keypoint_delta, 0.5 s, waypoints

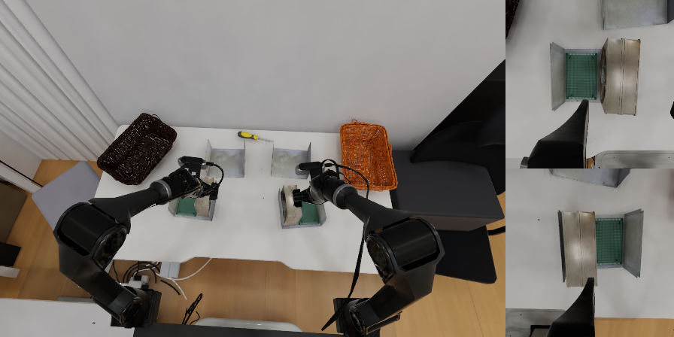R 196 828 316, 8 98 20, 99 -10 9, 89. L -185 832 347, -4 96 29, 99 8 -10, 89. Camera 1021, 0 89 46, 100 0 0

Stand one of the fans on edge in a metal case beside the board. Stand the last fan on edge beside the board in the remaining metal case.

R500499500496501495505499496 L500497498503501500494499501
